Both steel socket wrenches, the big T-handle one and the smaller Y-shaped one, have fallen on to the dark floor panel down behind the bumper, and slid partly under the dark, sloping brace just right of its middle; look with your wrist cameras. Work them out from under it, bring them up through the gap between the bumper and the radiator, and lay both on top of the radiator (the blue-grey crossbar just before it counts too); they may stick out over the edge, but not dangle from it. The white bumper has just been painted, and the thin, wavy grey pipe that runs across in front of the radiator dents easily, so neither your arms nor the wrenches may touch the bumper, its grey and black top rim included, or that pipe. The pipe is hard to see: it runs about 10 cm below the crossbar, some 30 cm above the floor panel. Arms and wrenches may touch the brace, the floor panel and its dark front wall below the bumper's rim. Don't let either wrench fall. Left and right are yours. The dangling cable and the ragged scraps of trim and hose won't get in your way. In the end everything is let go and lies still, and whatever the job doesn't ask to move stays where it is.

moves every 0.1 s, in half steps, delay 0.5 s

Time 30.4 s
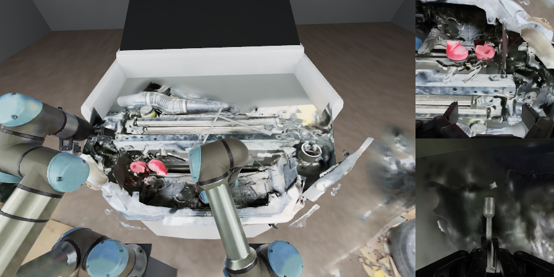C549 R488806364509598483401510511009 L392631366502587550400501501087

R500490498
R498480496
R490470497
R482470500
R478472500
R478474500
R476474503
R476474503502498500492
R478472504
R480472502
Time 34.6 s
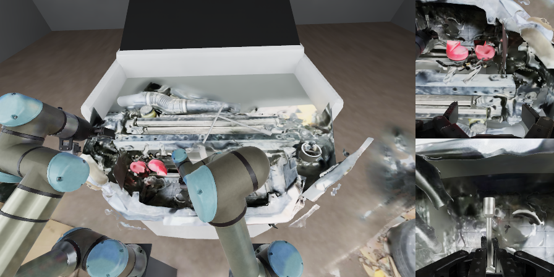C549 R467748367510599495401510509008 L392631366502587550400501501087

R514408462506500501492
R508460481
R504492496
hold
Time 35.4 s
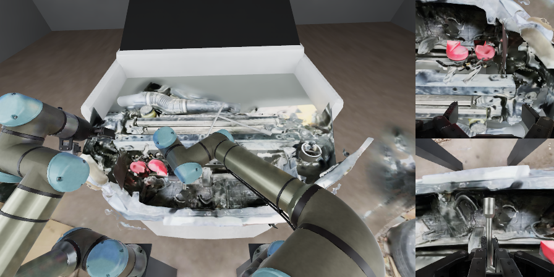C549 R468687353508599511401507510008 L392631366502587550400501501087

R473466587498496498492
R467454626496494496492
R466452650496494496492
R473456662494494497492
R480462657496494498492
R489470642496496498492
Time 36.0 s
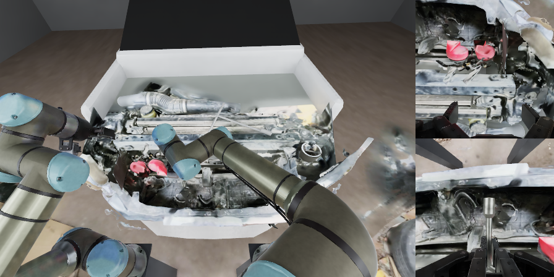C549 R466685358508599511401508509008 L392631366502587550400501501087

R494480611496496498492
R499492570
R501500530
R501502508
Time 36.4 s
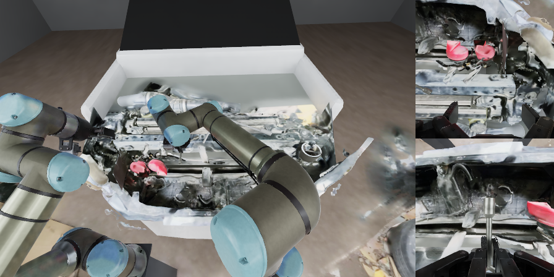C549 R460676385510599508401510505009 L392631366502587550400501501087

hold
hold
hold
hold
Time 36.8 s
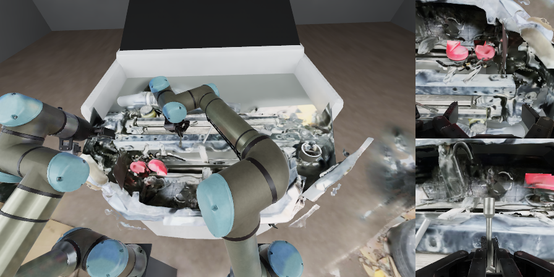C549 R459673404510599506401510502009 L392631366502587550400501501087

R498512500
R498522502
R496530502
R496530502
R496522500
R498516498
R500510498
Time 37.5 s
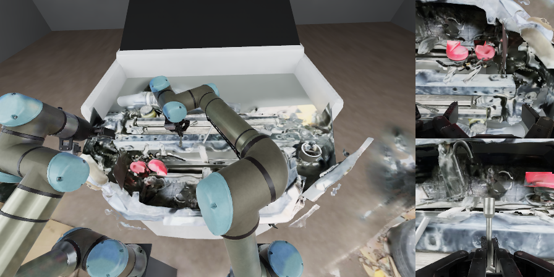C549 R459674404510599506401510502009 L392631366502587550400501501087

R500510498
R500506500
R498504500
R500504500500500500520
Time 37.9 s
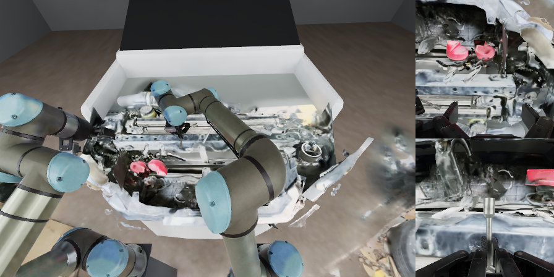C549 R459678405510599506401510502008 L392631366502587550400501501087

R500504500500500500520
R500504500500500500520
R500502500500500500509
hold
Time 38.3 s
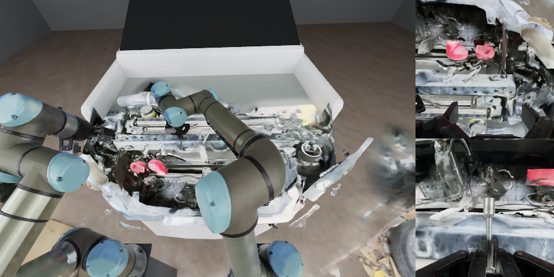C549 R459679405510599506401510502008 L392631366502587550400501501087

hold
hold
hold
hold
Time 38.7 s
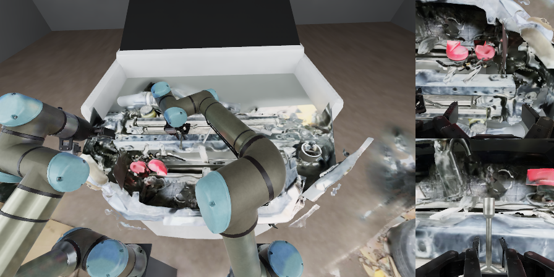C549 R459680405510599506401510502029 L392631366502587550400501501087

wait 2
R498488498
R498476498
R498466498
R498462498
R498462498
R496462498500500500532
R498464498500500500532
R496464498500500500531
R498466498500500500540
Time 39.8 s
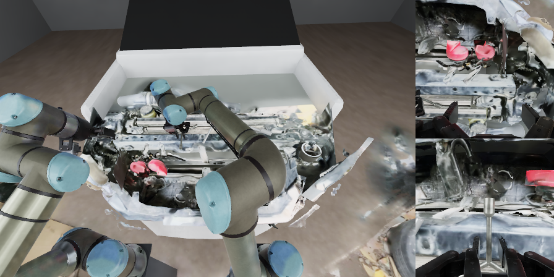C549 R459676405511599506401510502028 L392631366502587550400501501087

R496464498500500500533
R498466498500500500527
R498466498500500500516
R498466498
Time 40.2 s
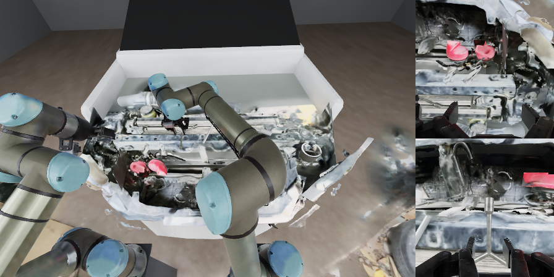C549 R459670404511599506401511502054 L392631366502587550400501501087

R498466498
R498480498
R498492500
hold
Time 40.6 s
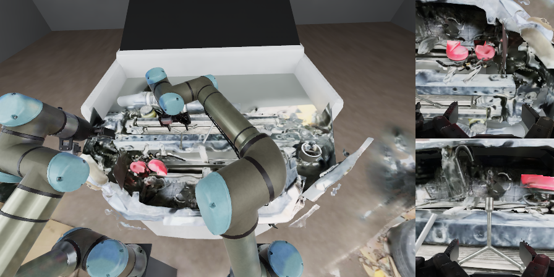C549 R458664404511599506401511502086 L392631366502587550400501501087

hold
hold
hold
hold
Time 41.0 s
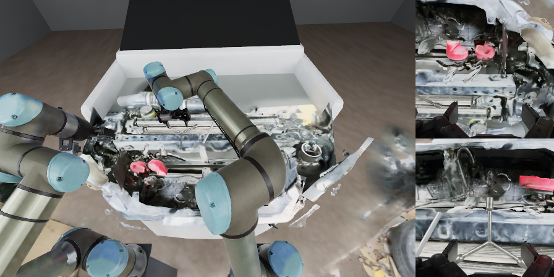C549 R458659404511599506401511502088 L392631366502587550400501501087

hold
hold
hold
hold
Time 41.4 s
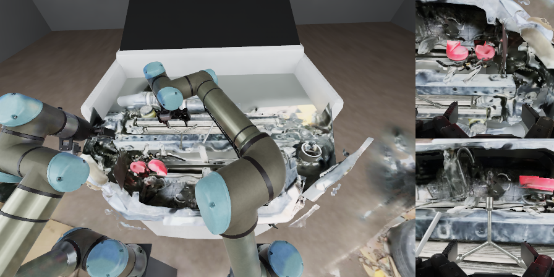C549 R458659404511599506401511502088 L392631366502587550400501501087

hold
hold
hold
hold
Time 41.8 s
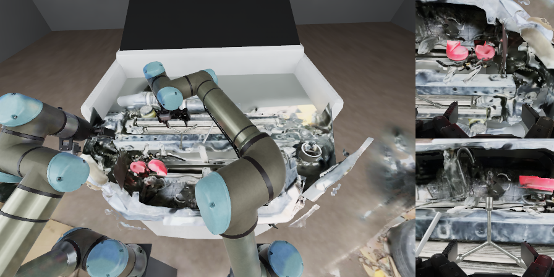C549 R458659404511599506401511502088 L392631366502587550400501501087

hold
hold
hold
hold
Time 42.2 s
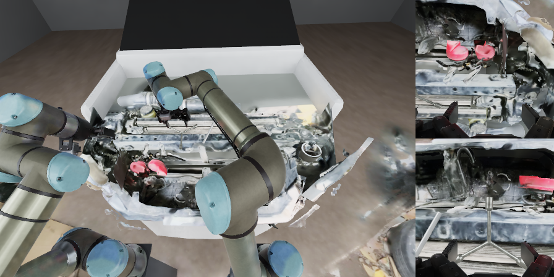C549 R458659404511599506401511502088 L392631366502587550400501501087

done
